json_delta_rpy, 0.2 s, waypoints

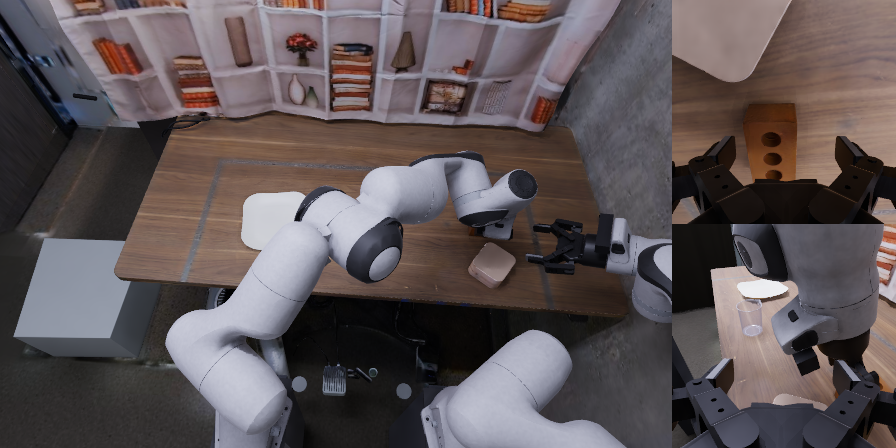R 370 -404 227, 34 85 -40, 93 -38 0, 85. L 525 -339 71, 31 -3 -95, 10 100 1, 85. Camera -169 48 1094, 54 3 -84, 7 -100 1

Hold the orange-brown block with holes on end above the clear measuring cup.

{"right": {"position": {"x": -25.5, "y": -3.1, "z": 17.3}, "rotation": {"roll": 0.0, "pitch": 0.2, "yaw": 0.0}}, "left": {"position": {"x": 1.8, "y": -18.7, "z": -12.5}, "rotation": {"roll": 0.0, "pitch": 0.5, "yaw": 1.0}}}
